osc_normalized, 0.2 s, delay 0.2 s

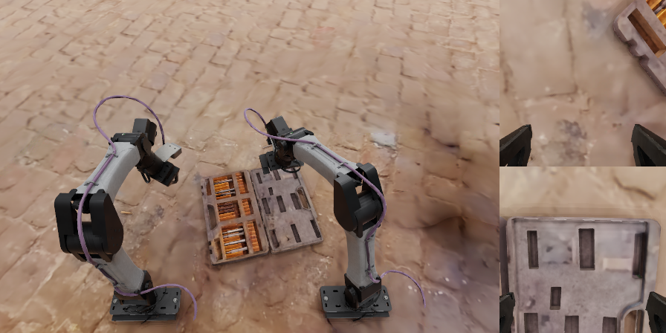R 428 -106 118, 32 7 -95, 24 -97 1, 90. L 367 280 154, 21 -13 -97, -50 -86 1, 70. Camera -121 0 933, 56 0 -83, -1 -100 0

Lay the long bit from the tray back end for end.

done
